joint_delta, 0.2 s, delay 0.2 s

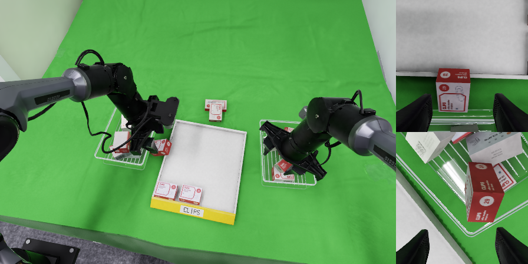R joints 17 100 -61 7 50 48, 311 -189 107, 7 15 -99, -58 -80 -16, 58. L joints -18 113 -73 -21 53 84, 337 116 86, -3 -30 -95, -100 4 2, 53. Camera 12 -38 689, 51 8 -85, 15 -99 0

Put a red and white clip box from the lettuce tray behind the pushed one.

R500500500500500500499 L544504519440490607501
